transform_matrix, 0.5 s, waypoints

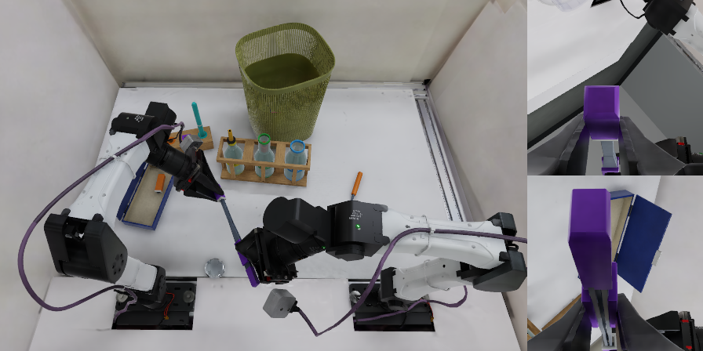R 44 60 272, -14 72 -68, -11 67 73, 14. L 189 131 243, -11 -74 -66, 40 -65 65, 15. Camera -167 14 940, 50 1 -87, 0 -100 -1
right matrix: -0.983 -0.114 -0.143 0.044 -0.183 0.670 0.720 0.060 0.014 0.734 -0.679 0.272; gripper: 0.014
left matrix: 0.907 0.405 -0.114 0.189 0.196 -0.646 -0.738 0.131 -0.372 0.648 -0.665 0.243; gripper: 0.015

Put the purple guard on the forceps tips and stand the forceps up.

right matrix: -0.984 -0.119 -0.129 0.049 -0.176 0.675 0.717 0.066 0.002 0.728 -0.685 0.269; gripper: 0.000
left matrix: 0.906 0.407 -0.118 0.188 0.195 -0.646 -0.738 0.132 -0.377 0.645 -0.664 0.243; gripper: 0.000
